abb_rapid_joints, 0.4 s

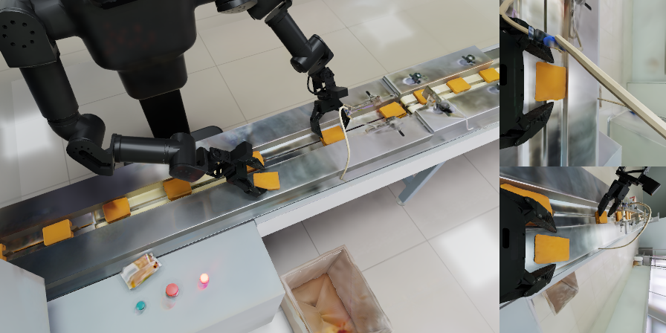R joints -19 -6 76 -78 -16 25 0, 241 248 48, 23 73 -64, 95 -31 -1, 82. L joints 42 32 22 -69 29 -6 -29, 158 576 19, 67 -1 -74, -1 -100 0, 95. Camera 748 -39 1087, -48 21 -85, 40 92 0
T_ROB_R: MoveAbsJ [-18.5,-6.1,76.2,-78.4,-15.9,25.4,0.2], vmax, fine, tool0;
T_ROB_R: g_MoveTo 81.9;
T_ROB_L: MoveAbsJ [41.9,32.2,21.8,-68.6,29.2,-6.2,-29.3], vmax, fine, tool0;
T_ROB_L: g_MoveTo 94.6;

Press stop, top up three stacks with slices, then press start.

T_ROB_R: MoveAbsJ [-19.6,-6.2,77.6,-77.9,-16.8,24.6,-0.9], vmax, fine, tool0;
T_ROB_R: g_MoveTo 65.6;
T_ROB_L: MoveAbsJ [42.0,31.6,21.3,-68.5,28.4,-7.4,-28.8], vmax, fine, tool0;
T_ROB_L: g_MoveTo 87.1;
